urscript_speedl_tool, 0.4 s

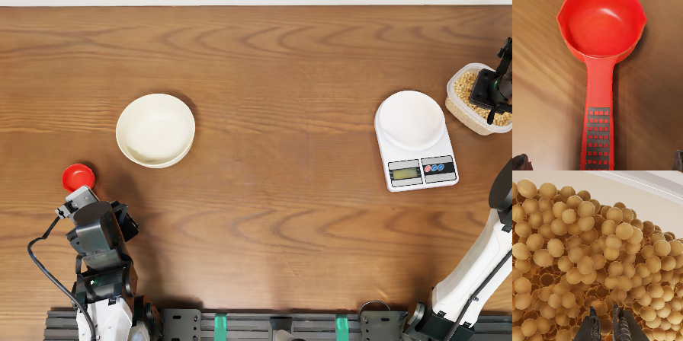R 483 831 441, 12 95 30, 93 0 -38, 5. L -319 820 181, -45 67 59, 79 0 61, 58. Camera 894, -1 95 32, 100 1 0

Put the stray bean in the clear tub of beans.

speedl(in_tool([-0.001, -0.001, 0.000, 0.00, 0.00, 0.00]), a=5) # right
rq_move(251) # right
speedl(in_tool([0.000, 0.000, 0.000, 0.00, 0.00, 0.00]), a=5) # left
rq_move(91) # left
